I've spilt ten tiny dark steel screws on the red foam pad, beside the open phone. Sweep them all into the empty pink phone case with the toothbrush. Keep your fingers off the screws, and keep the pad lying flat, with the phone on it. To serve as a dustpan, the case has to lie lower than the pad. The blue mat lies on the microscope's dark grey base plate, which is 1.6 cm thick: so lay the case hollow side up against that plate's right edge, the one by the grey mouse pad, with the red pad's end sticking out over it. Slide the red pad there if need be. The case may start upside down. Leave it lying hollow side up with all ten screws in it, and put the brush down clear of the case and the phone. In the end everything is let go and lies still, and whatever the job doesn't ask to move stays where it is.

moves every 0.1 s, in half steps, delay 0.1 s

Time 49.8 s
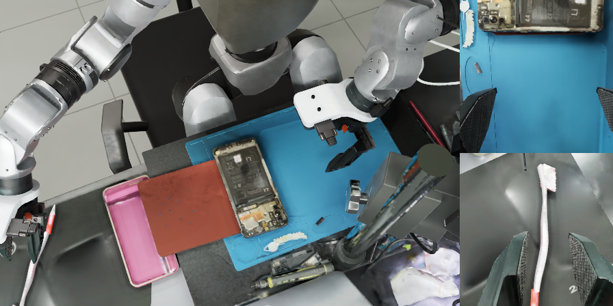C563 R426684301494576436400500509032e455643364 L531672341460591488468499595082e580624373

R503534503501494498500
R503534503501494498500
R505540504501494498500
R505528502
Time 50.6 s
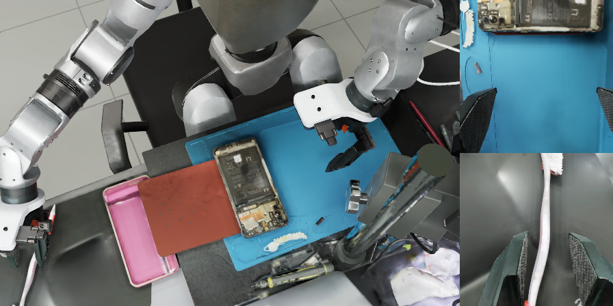C563 R426692301497576435400500505032e456643362 L531672341460591488468499595082e580624373

R503514503501498498486
R502508501501498498486
R504506502501500498492
R504504502
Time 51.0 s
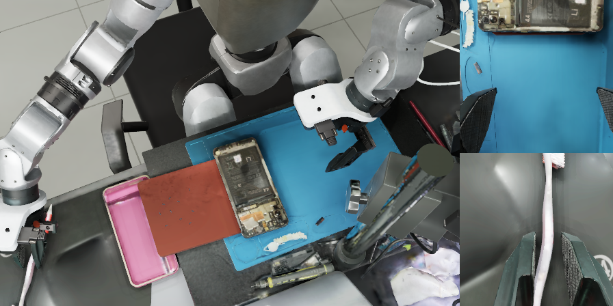C563 R426694301497577436400500505019e456643362 L531672341460591488468499595082e580624373

R504502500
R504504502
R504504502
R504504502
R502502501500500500482
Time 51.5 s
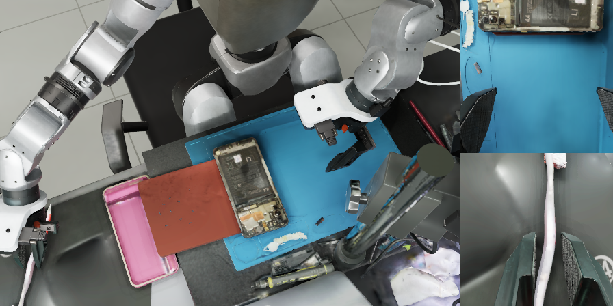C563 R426694301497577436400501505019e456643362 L531672341460591488468499595082e580624373

R502502501500500500482
R502502501502500501493
R502502501502500501495
R501502503501500498495
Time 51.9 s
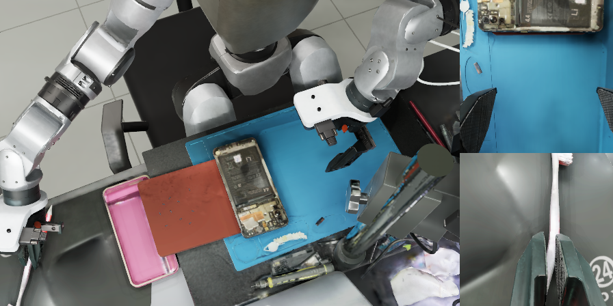C563 R426694301497577436400500505007e456643362 L531672341460591488468499595082e580624373

R501502503501500498495
R503490503
R504478506
R524456520501494494495
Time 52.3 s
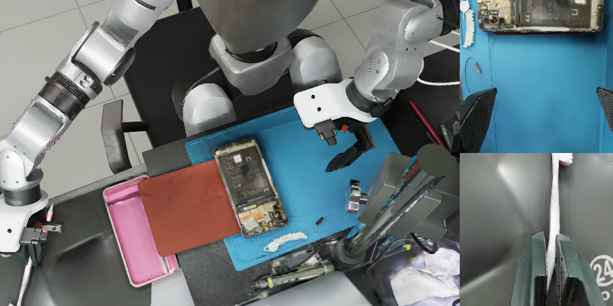C563 R427693302497578437400500505007e456643364 L531672341460591488468499595082e580624373

R543438530499490488495
R565426542499484482495
R577418548499482478495
R583418554499482478495
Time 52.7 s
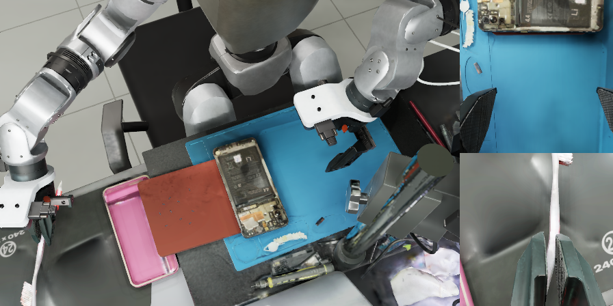C563 R436683310509579439400509498007e455644373 L531672341460591488468499595082e580624373

R584418557500482476495
R572430550500484480495
R560440542500486485495
R534466526500494491495
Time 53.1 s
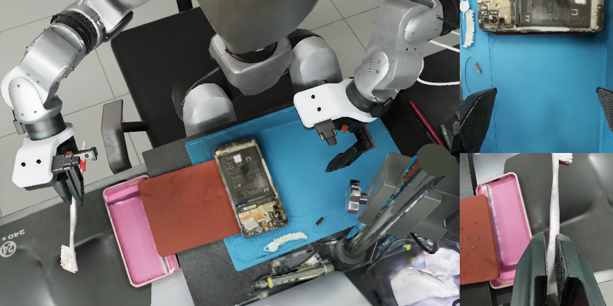C563 R449671319525577441403522487007e454642381 L531672341460591488468499595082e580624373

R512482512
R498494504
R497496503
R495496502
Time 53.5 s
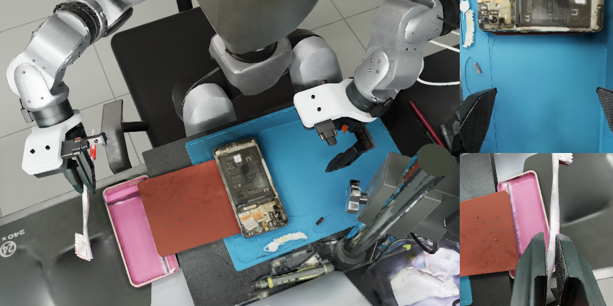C563 R451670321527576441404523486007e454642382 L531672341460591488468499595082e580624373

R495496502
R495498502
hold
hold
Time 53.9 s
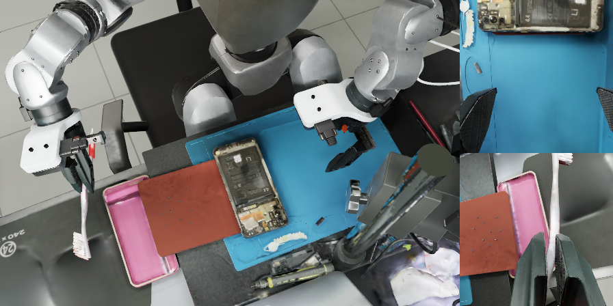C563 R451669321527576441404523487007e454642382 L531672341460591488468499595082e580624373

hold
R502504501502496501495e497498501
R509512504503490503495e497494507
R521524512505480509495e495490515
R537534516505472509495e493486525
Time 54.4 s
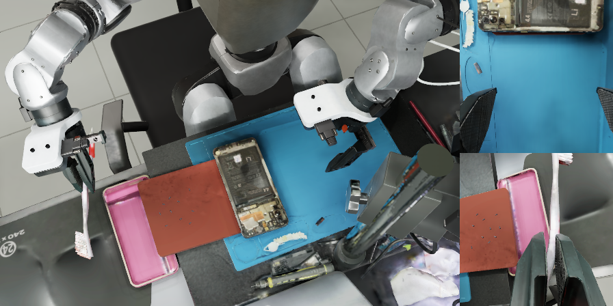C563 R452671322528578444404521483006e453640384 L531672341460591488468499595082e580624373

R553542524503464508495e492482532
R569546533503462503495e493476536
R581546540500464496495e495472541
R592542550499470487495e495470541
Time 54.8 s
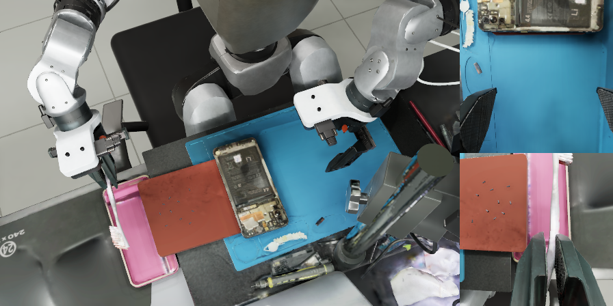C563 R461679328535581453409518464006e452636390 L531672341460591488468499595082e580624373

R598536555499478478495e497466542
R597526558499490473495e499464541
R590514560500500470495e502464540
R580504555501512468495e503464537
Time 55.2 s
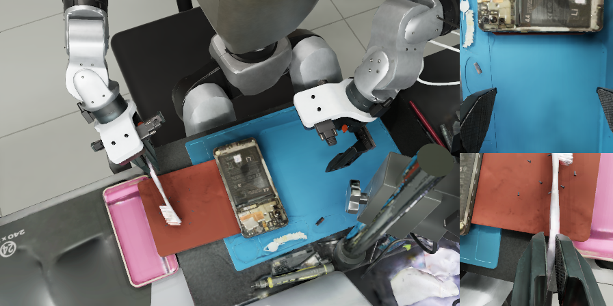C563 R475685339548577458415529457006e451629398 L531672341460591488468499595082e580624373

R567498547502518470495e505466533
R553496539503522473495e506472527
R537494530504522480495e504478519
R524496520504516486495e505486513
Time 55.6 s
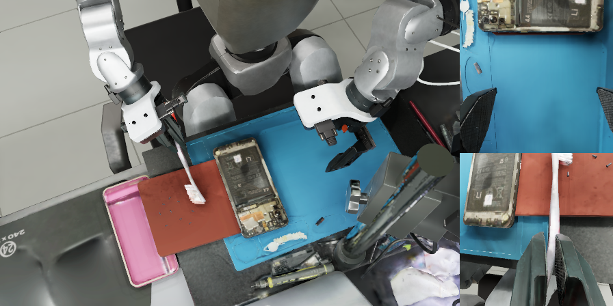C563 R483685347553571454415542467006e451624402 L531672341460591488468499595082e580624373

R516498509501508492495e503494508
R511498505500504496495
R506500505
R505500504
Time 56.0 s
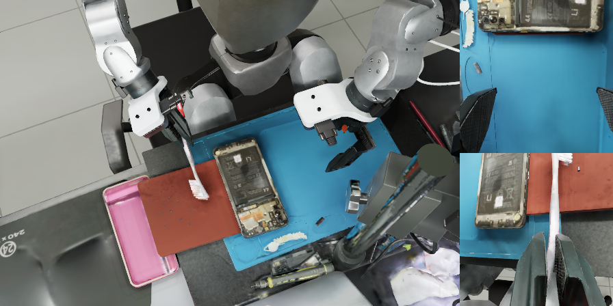C563 R484685348553570452415544470006e452623403 L531672341460591488468499595082e580624373

R505500504
R505500504
R505500502
hold
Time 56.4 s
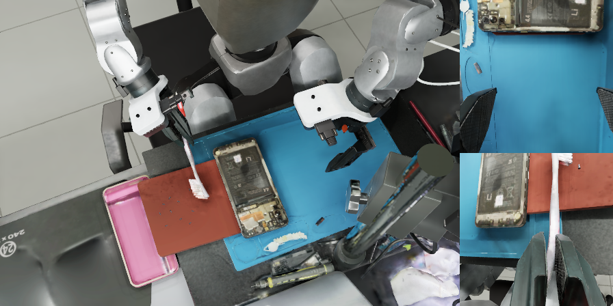C563 R485685348554570452416545470006e452623404 L531672341460591488468499595082e580624373

hold
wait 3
R499502502
R501504503
R501506503
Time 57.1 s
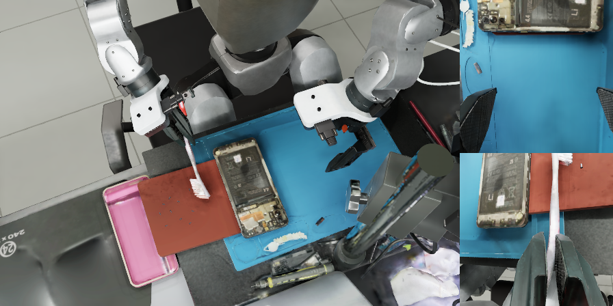C563 R485685348554569452416545471006e452623404 L531672341460591488468499595082e580624373

R498508504
R498508504
R499506502
R498506499
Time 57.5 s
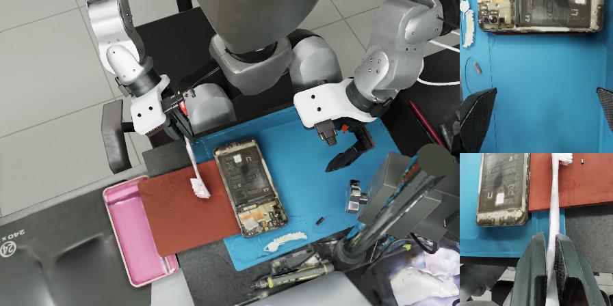C563 R485685349554569452416545471006e452623404 L531672341460591488468499595082e580624373

R498506499
R498506499
R500506500
R500508500
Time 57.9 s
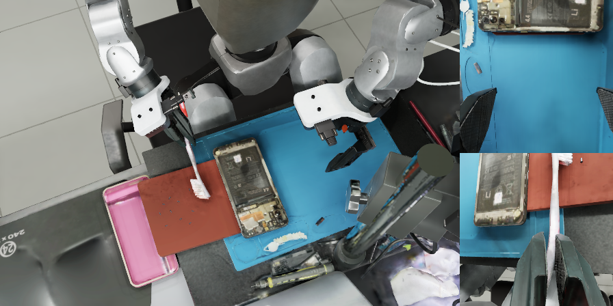C563 R485686349554569452416545471006e452624404 L531672341460591488468499595082e580624373

R500508500
R497508501
R499506502
R500506500
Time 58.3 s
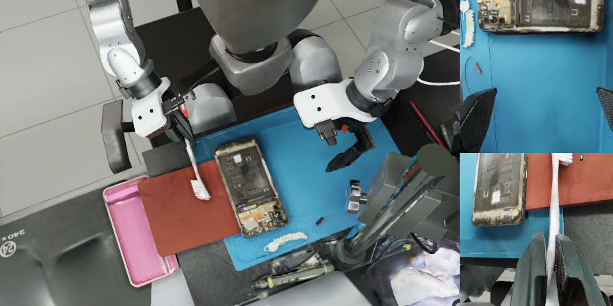C563 R485687349554569452416545471006e453625404 L531672341460591488468499595082e580624373

R500506500
R498508499
R497508501
R499508502
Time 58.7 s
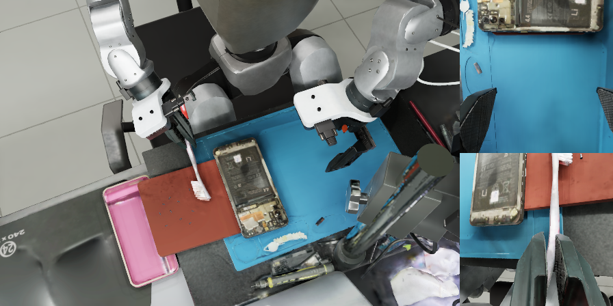C563 R485688348554569451416546471006e453625404 L531672341460591488468499595082e580624373

R500500500
R500500500500500500495
hold
hold
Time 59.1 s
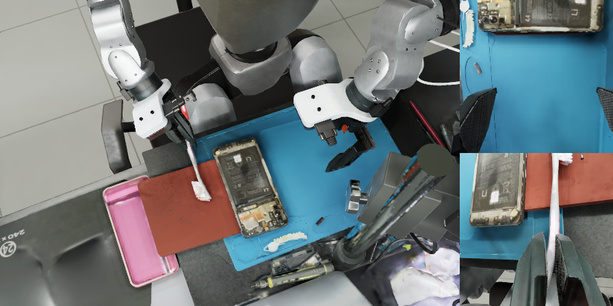C563 R486688348554569451416546471006e453625404 L531672341460591488468499595082e580624373

hold
R497502503504500502495
R494502504505500502495
R485502500505500502495
R474502495
R470504493
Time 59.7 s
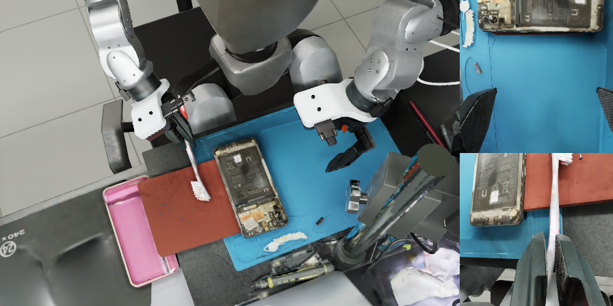C563 R484687348554570453416546471006e452625403 L531672341460591488468499595082e580624373

R468504492
R467502490504502502495
R462502487
R472502490
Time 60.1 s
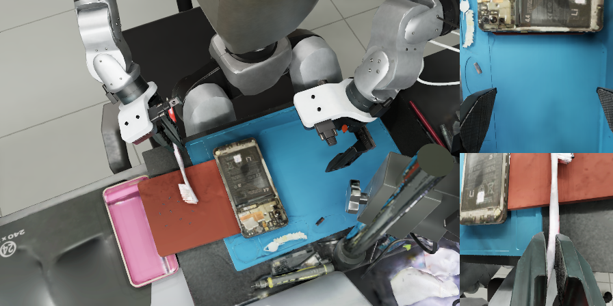C563 R479688347554571454416546472006e450624401 L531672341460591488468499595082e580624373

R472502490
R468502488
R463502486501500503495
R468502488
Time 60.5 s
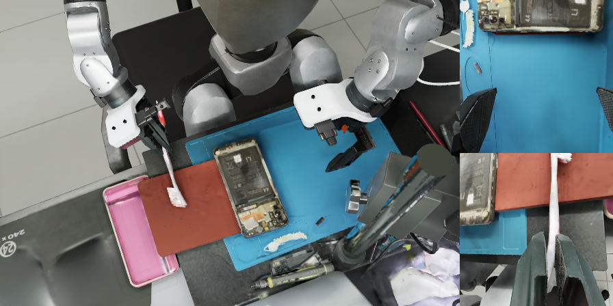C563 R475688345554571454416546472006e449624399 L531672341460591488468499595082e580624373

R469502486
R466502487501502503495
R461502485
R468500488
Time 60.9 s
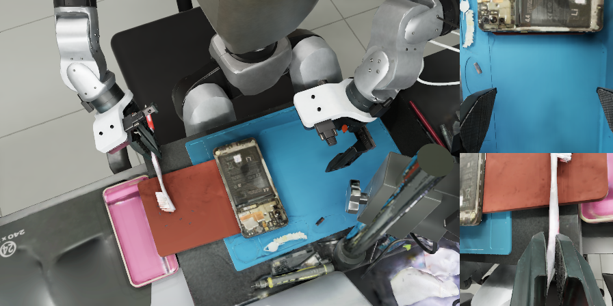C563 R470688344554571455416546472006e447623397 L531672341460591488468499595082e580624373

R468500488503502503495
R464500486
R468502488
R472502490
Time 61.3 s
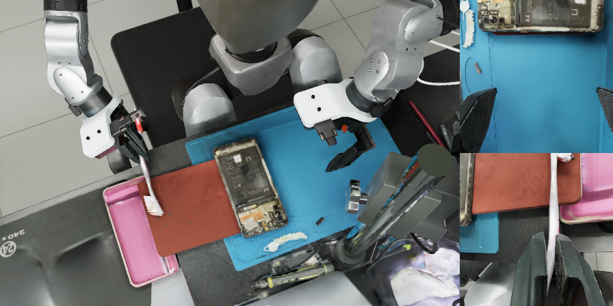C563 R466688342554572456416546472006e446623395 L531672341460591488468499595082e580624373

R472502490
R476488489
R482474492
R502476496
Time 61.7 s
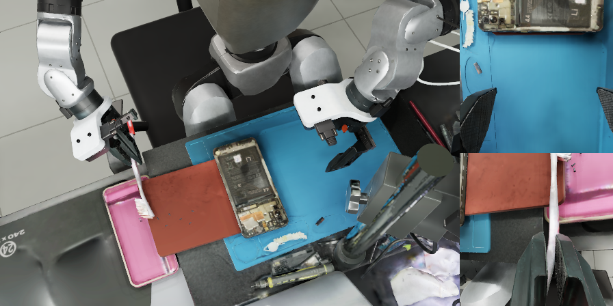C563 R463687342553573456415546473006e445623394 L531672341460591488468499595082e580624373

R518486495
R526494496
R528498501
R530500502
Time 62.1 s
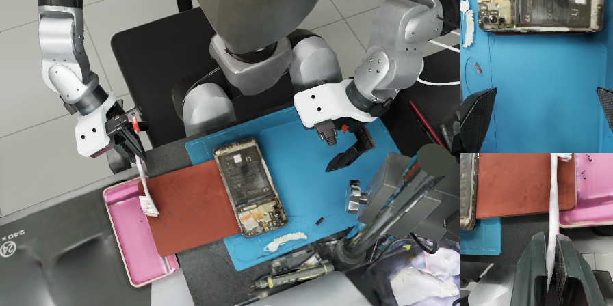C563 R467685341553572456415545473006e446621395 L531672341460591488468499595082e580624373

R521500503
R521500503
R523500502
R530500502
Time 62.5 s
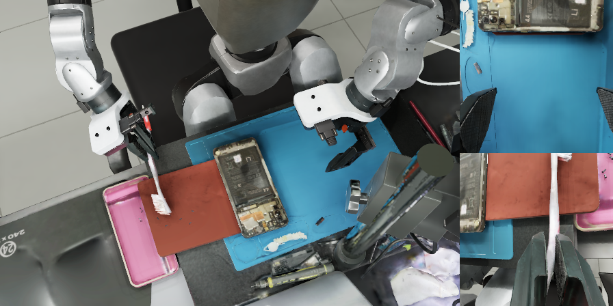C563 R472685342553572456415545473006e447622397 L531672341460591488468499595082e580624373

R531500503
R534498502
R524498500
R524498500500500500495
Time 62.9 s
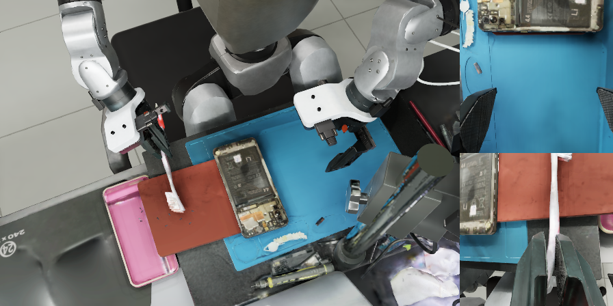C563 R477685343552573456415545473006e448623398 L531672341460591488468499595082e580624373

R528500501
R534500502
R536500503
R536500503
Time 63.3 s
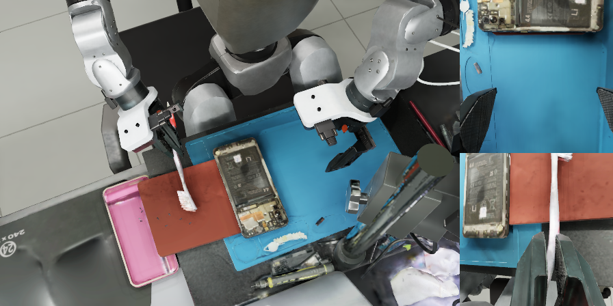C563 R482685344552573456415546474006e449624398 L531672341460591488468499595082e580624373

R525498502
R513508499
R505516498
R499520497
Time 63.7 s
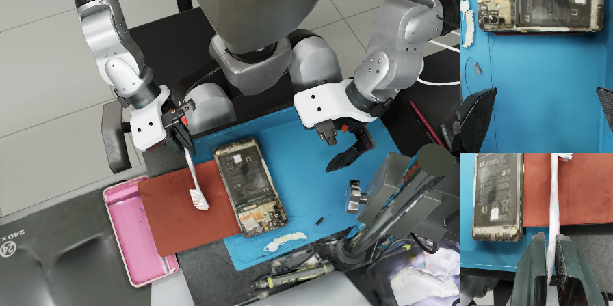C563 R486686344553573456415546474006e450626399 L531672341460591488468499595082e580624373

R496516498
R487508494502500501495
R478502490
R474502490
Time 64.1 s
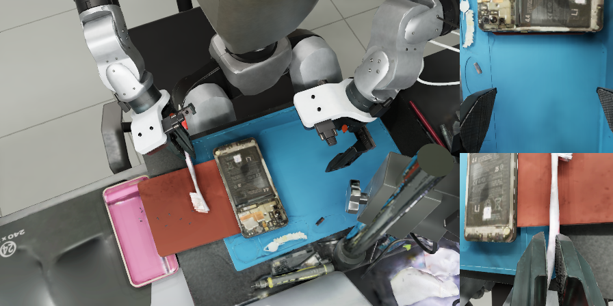C563 R484688343553573456415546474006e449627398 L531672341460591488468499595082e580624373

R470502489
R469502486
R463502484501500503495
R473502488
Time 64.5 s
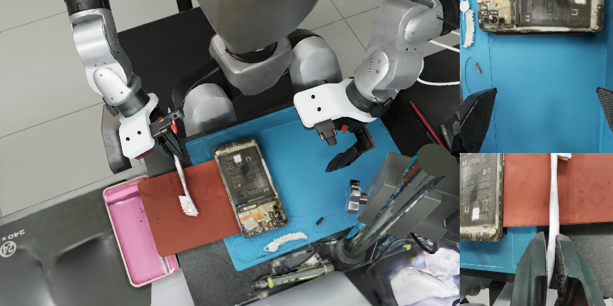C563 R480688342553573457415546474006e448626396 L531672341460591488468499595082e580624373

R473500488
R469500486502502501495
R463500484
R471500487
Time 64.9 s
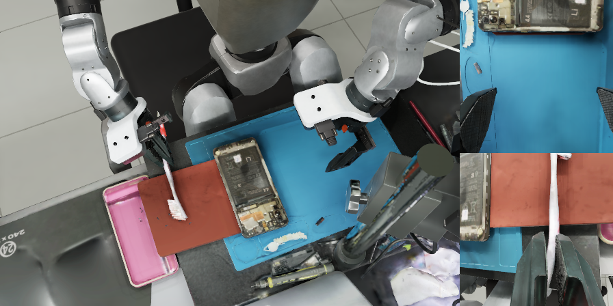C563 R475688340553574458415546474006e447625394 L531672341460591488468499595082e580624373

R471500487
R467500485501502503495
R462500483
R469500486
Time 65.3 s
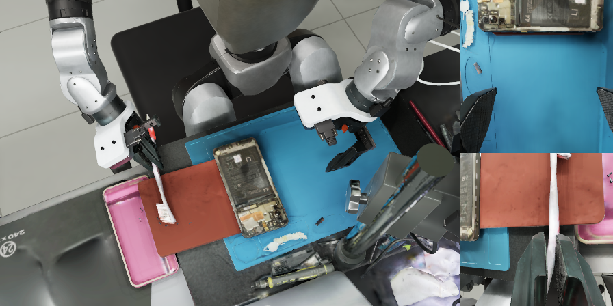C563 R471688339553574459415546474006e445625392 L531672341460591488468499595082e580624373

R469500486
R465500485
R469500486
R473500488
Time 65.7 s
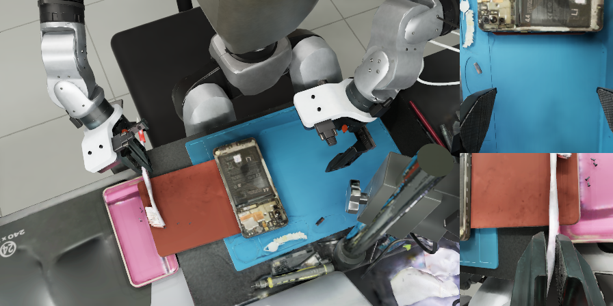C563 R467688338553574459415547475006e445624390 L531672341460591488468499595082e580624373

R475500487
R479488488
R483474490
R502476495
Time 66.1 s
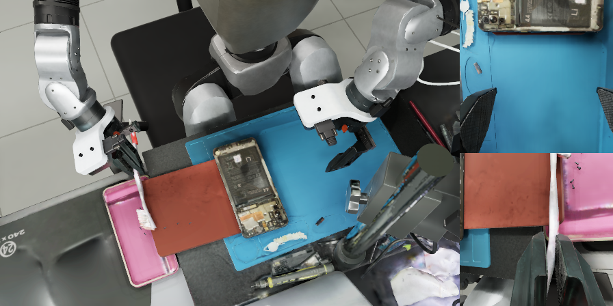C563 R464687337552575459415546476006e444624390 L531672341460591488468499595082e580624373

R520486494499500502495
R528494495
R529496498
R531498499
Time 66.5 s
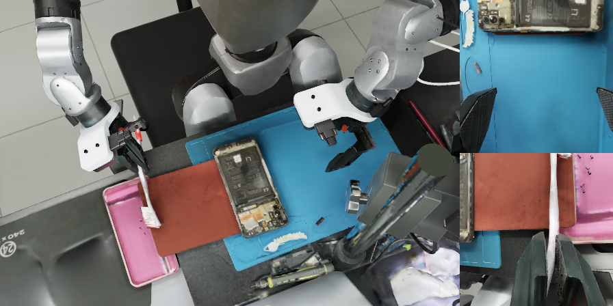C563 R469685337552575459415546475006e444623391 L531672341460591488468499595082e580624373

R522498499
R523498497
R527498499
R533498499
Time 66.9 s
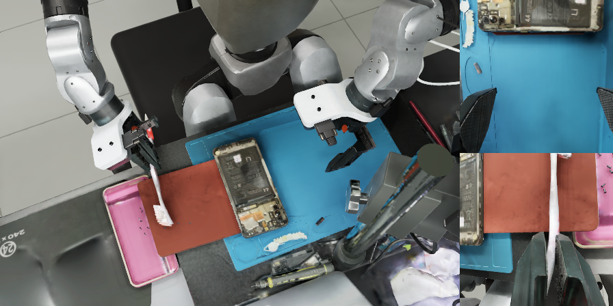C563 R473685338552575459414546476006e445624392 L531672341460591488468499595082e580624373

R535498500
R535498500
R524498500
R526498501500500500495
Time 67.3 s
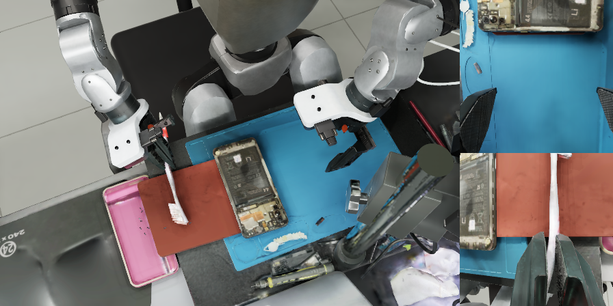C563 R479685339552575459414546476006e446626393 L531672341460591488468499595082e580624373

R529498500
R535498500
R535498500
R537498501
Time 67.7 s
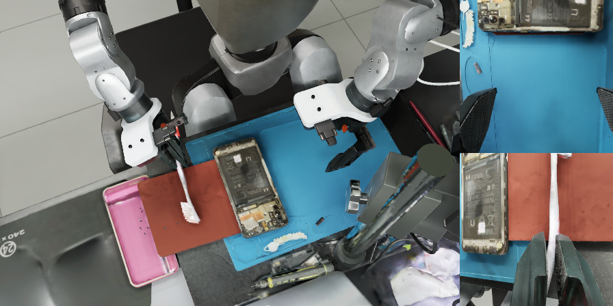C563 R484686339551576459414545476006e447627393 L531672341460591488468499595082e580624373

R528498501
R515506500
R507514499
R502516496
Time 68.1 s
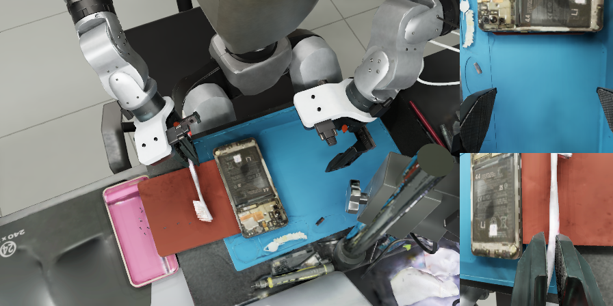C563 R487686340552575460414546476006e448629393 L531672341460591488468499595082e580624373

R497514497
R486508492499500502495
R475504487
R473502486
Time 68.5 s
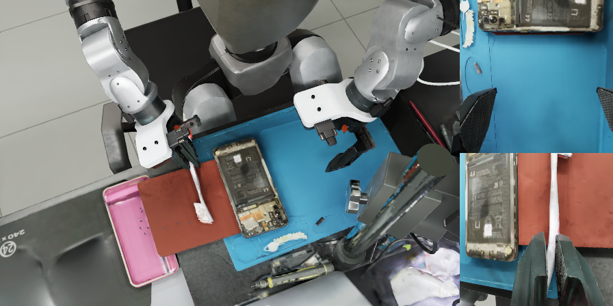C563 R486688339553575460415547475006e448630392 L531672341460591488468499595082e580624373

R467502485500502504495
R465502485
R462502483503502503495
R469502486
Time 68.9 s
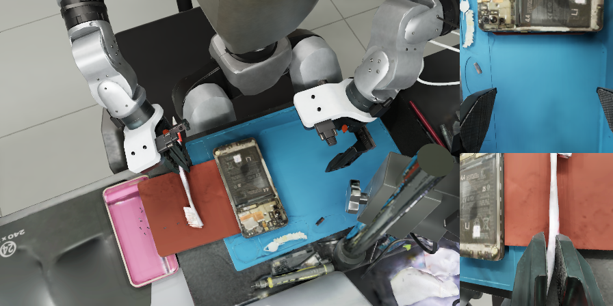C563 R482688337552575460415546476006e447629391 L531672341460591488468499595082e580624373

R467502485
R464502486
R461502485
R467502485
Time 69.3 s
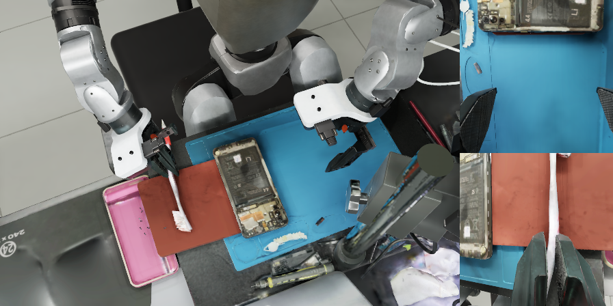C563 R478688336553576461415547476006e445627389 L531672341460591488468499595082e580624373

R465502485499502506495
R462502483501502507495
R458502481502502505495
R467500485
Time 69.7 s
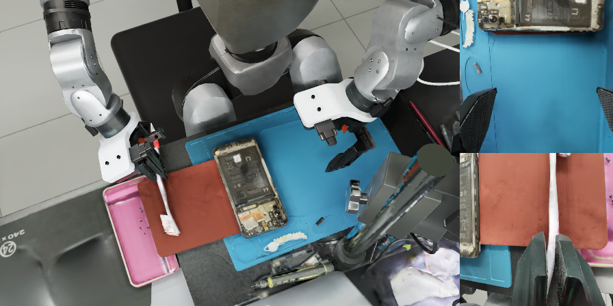C563 R473688334552577462415546476006e444626387 L531672341460591488468499595082e580624373

R467500485
R465500485
R470500484
R472500485
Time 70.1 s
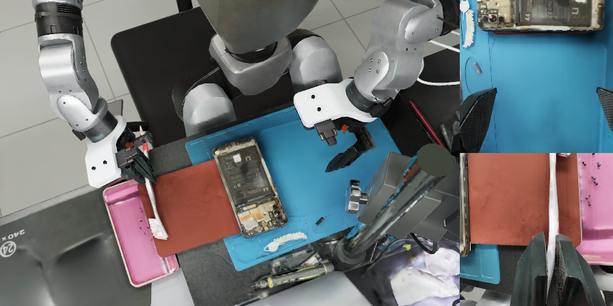C563 R469688333553577463415548478006e443626385 L531672341460591488468499595082e580624373

R473500486498502505495
R475486487498502505495
R482474487498502505495
R453450477
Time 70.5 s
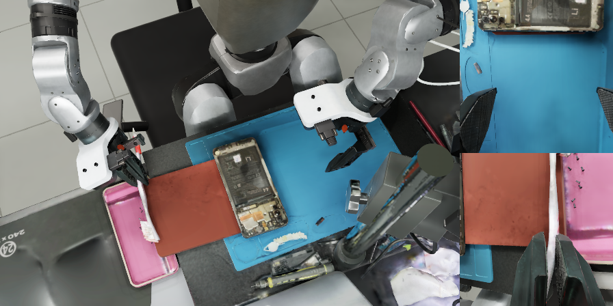C563 R466687333550578463414546478006e442623384 L531672341460591488468499595082e580624373

R427432463
R437448465
R464472477
R489488486
